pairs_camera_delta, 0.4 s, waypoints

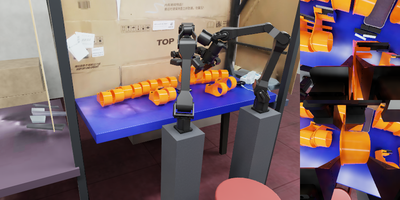R 266 -153 1329, -35 63 70, 76 -24 60, 47. L 195 -151 1381, 1 92 38, 76 -25 60, 2. Camera 573, -1 -91 -41

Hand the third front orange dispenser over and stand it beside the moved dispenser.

R: position x=+0 y=-1 z=+0 rotation rx=+0.0 ry=+0.1 rz=+0.1 grip=-15 | L: position x=+0 y=-4 z=-2 rotation rx=+0.0 ry=+0.4 rz=-0.1 grip=+50
